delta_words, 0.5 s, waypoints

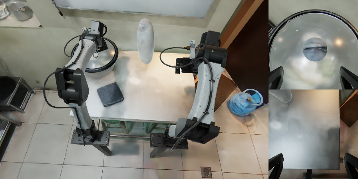R 262 569 436, 1 89 46, 100 1 -4, 98. L -233 663 655, -31 76 57, 89 2 46, 90. Camera 877, 1 87 49, 100 -2 0

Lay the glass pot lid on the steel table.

L left 5 up 9 away 8 tipaway 3 ccw 2 tipleft 1 close 1
